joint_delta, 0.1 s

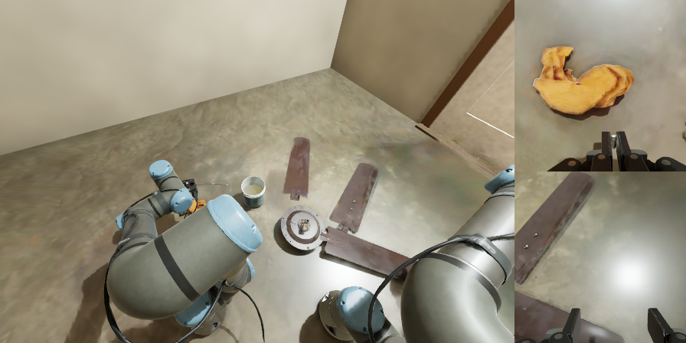R joints -146 -80 -103 -73 110 -53, 237 -667 353, 43 -1 -90, -1 -100 0, 64. L joints -48 -84 -133 -52 91 106, 368 399 99, 1 0 -100, -90 -43 0, 9. Camera -75 33 944, 63 4 -78, 3 -100 -2

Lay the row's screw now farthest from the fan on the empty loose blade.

L362409647440503362491
